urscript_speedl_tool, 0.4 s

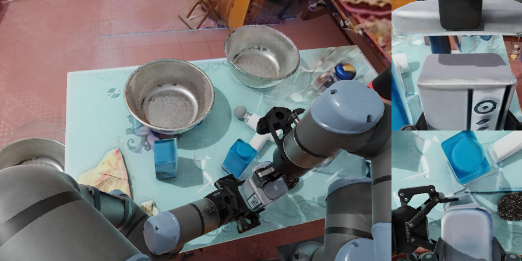R 235 565 199, 0 100 0, 92 0 39, 57. L 227 678 188, 82 42 39, 43 0 -90, 83. Camera 751, 8 86 50, 100 -9 0

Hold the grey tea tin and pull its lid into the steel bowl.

speedl(in_tool([0.204, -0.077, -0.001, 0.00, 0.00, 0.09]), a=5) # right
rq_move(206) # right
speedl(in_tool([-0.001, -0.001, -0.034, 0.00, 0.00, 0.00]), a=5) # left
rq_move(0) # left
